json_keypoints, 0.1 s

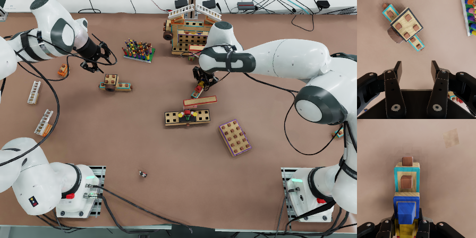R 484 -52 40, -21 14 -97, -54 -84 -1, 32. L 485 399 209, -2 -26 -97, 76 -63 15, 51. Camera -49 58 1044, 33 1 -95, 1 -100 -1
{"right": {"points": [509.1, -68.6, 155.7, 497.8, -29.7, 39.8, 470.0, -73.5, 39.4]}, "left": {"points": [487.3, 429.6, 324.7, 511.6, 376.6, 214.0, 457.7, 421.2, 203.4]}}

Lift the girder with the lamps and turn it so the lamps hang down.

{"right": {"points": [505.0, -67.8, 226.8, 484.4, -43.1, 110.8, 473.7, -60.0, 110.8]}, "left": {"points": [491.4, 372.3, 327.5, 502.4, 307.1, 220.5, 448.8, 359.1, 209.9]}}
